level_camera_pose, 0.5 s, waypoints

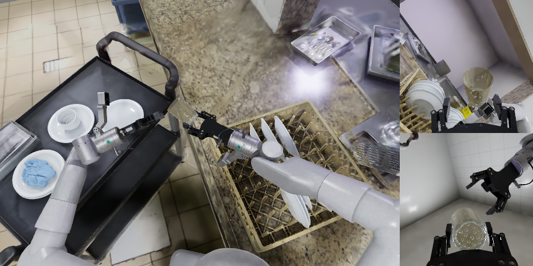R -23 677 423, -87 4 50, -50 -15 -86, 52. L -134 685 443, 91 -22 36, -1 -86 -51, 69. Camera 1041, 0 87 49, 100 0 0
R494669356413504550450485414052 L467671361591478536499414449069

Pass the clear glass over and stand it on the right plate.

R494669356413504550450485414011 L467669358591475534496414449070
